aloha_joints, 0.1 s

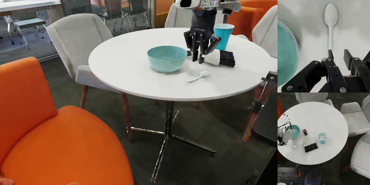R joints 23 23 -13 -145 18 165 -85, 436 46 91, -2 -1 -100, -97 23 2, 25. Camera 190 615 354, 58 -60 -56, -74 -67 -5
[0.396, 0.396, -0.234, -2.537, 0.316, 2.884, -1.484, 0.29]

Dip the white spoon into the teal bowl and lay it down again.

[0.378, 0.406, -0.216, -2.529, 0.330, 2.909, -1.502, 0.30]
